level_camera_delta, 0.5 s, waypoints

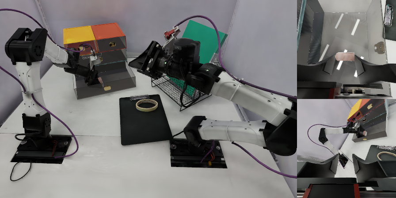R -42 338 579, -75 7 65, 49 71 50, 50. L -281 611 862, 79 54 29, 35 -1 -94, 66. Camera 637, 0 65 76, 100 0 0

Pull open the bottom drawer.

R498501490494494499499 L503504501500500501513
